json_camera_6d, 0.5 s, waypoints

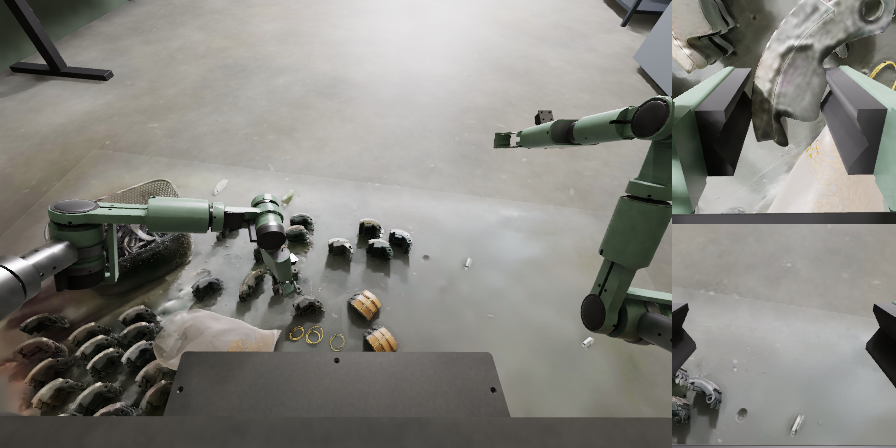R 422 -190 756, -2 -15 99, 100 0 2, 75. L -153 179 909, -2 65 76, 64 59 -49, 34. Base. Camera 928, 0 -64 -77
{"right": {"position": [0.422, -0.190, 0.756], "rotation": [0.000, -0.989, -0.149, 1.000, -0.003, 0.019], "gripper": 0.075}, "left": {"position": [-0.153, 0.179, 0.909], "rotation": [0.769, -0.473, 0.430, 0.639, 0.593, -0.490], "gripper": 0.034}, "base": [0.000, 0.000, 0.000]}

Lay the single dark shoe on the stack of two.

{"right": {"position": [0.422, -0.190, 0.756], "rotation": [0.000, -0.989, -0.150, 1.000, -0.003, 0.018], "gripper": 0.075}, "left": {"position": [-0.074, 0.217, 0.865], "rotation": [0.737, -0.518, 0.433, 0.675, 0.571, -0.467], "gripper": 0.020}, "base": [0.000, 0.000, 0.001]}
